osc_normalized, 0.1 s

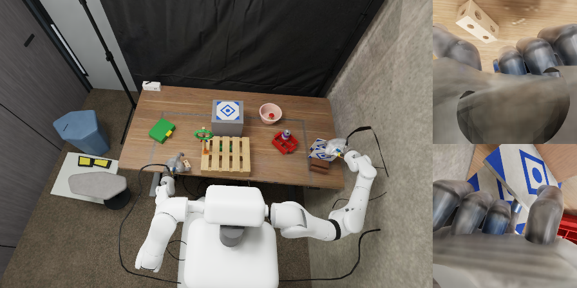R 485 -599 134, 2 -1 -100, -97 24 -2, 28, tips -47 -150 218, -49 -198 219, -19 -163 136, 2 -167 131, 22 -172 125. L 393 266 51, 29 -42 -86, 83 56 0, 85, tips -52 118 215, -56 222 216, -11 152 137, 10 155 132, 31 158 127. Camera -179 42 1379, 48 2 -88, 6 -100 1

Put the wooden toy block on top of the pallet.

[0.000, 0.000, 0.000, 0.000, 0.000, 0.000, 0.38, 0.000, 0.000, 0.000, 0.000, 0.000, 0.000, 0.000, 0.000, 0.000, 0.000, 0.000, 0.000, 0.000, 0.000, 0.000, 0.000, 0.001, -0.033, 0.000, 0.000, 0.000, -0.79, 0.000, 0.000, 0.000, 0.000, 0.000, 0.000, 0.000, 0.000, 0.000, 0.000, 0.000, 0.000, 0.000, 0.000, 0.000]
